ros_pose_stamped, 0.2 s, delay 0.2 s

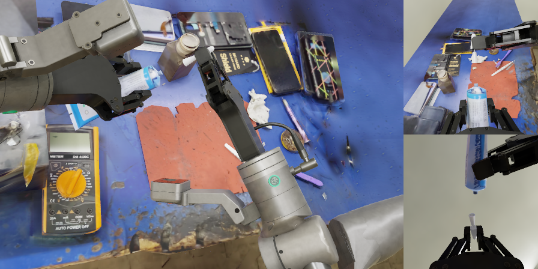R 421 -8 299, 93 35 9, -31 65 69, 10. L 413 66 243, 27 -86 -42, -96 -27 -7, 32. Camera 153 201 708, 34 -39 -85, -15 -92 36
right_pose: {position: {x: 0.4209, y: -0.0080, z: 0.2988}, orientation: {x: 0.139, y: 0.659, z: 0.396, w: 0.625}}
right_gripper: {position: 0.0099}
left_pose: {position: {x: 0.4129, y: 0.0663, z: 0.2431}, orientation: {x: 0.661, y: -0.524, z: 0.445, w: 0.301}}
left_gripper: {position: 0.0316}

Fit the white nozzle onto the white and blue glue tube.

right_pose: {position: {x: 0.4200, y: -0.0057, z: 0.2954}, orientation: {x: 0.136, y: 0.657, z: 0.399, w: 0.624}}
right_gripper: {position: 0.0000}
left_pose: {position: {x: 0.4128, y: 0.0663, z: 0.2429}, orientation: {x: 0.661, y: -0.524, z: 0.445, w: 0.301}}
left_gripper: {position: 0.0000}
